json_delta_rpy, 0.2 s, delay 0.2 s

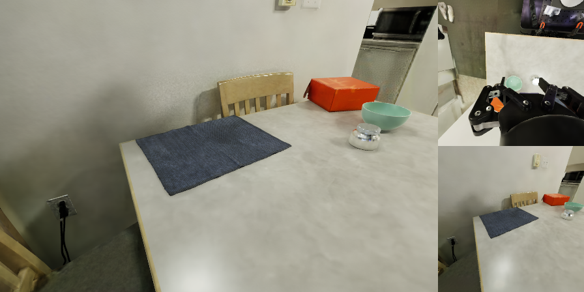R 414 -218 408, -1 -17 -98, -8 98 -17, 88. Camera 259 627 360, 76 -40 -51, -48 -88 -1

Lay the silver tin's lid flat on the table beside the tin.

{"arm": {"position": {"x": 22.7, "y": 22.2, "z": -45.2}, "rotation": {"roll": 1.7, "pitch": 0.2, "yaw": -0.8}}}
